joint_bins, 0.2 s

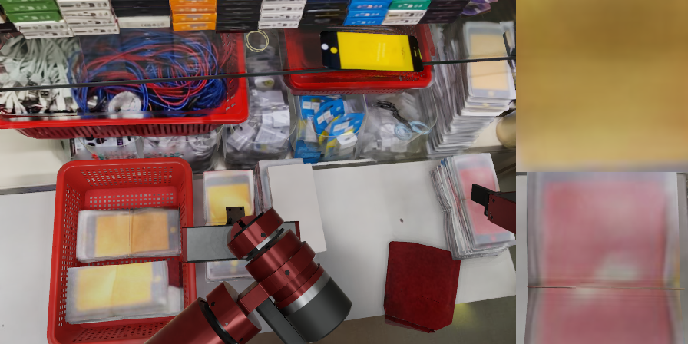R joints 142 -70 23 91 27 -82 -118, 502 -315 128, 52 0 -85, 0 -100 0, 78. L joints -123 -109 142 -69 -12 100 -54, 459 150 99, 10 0 -100, -4 -100 0, 73. Camera 367 208 781, 29 -15 -94, -12 -99 12

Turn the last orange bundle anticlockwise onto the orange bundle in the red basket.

128 128 128 128 128 128 128 255 126 127 122 126 130 135 114 106
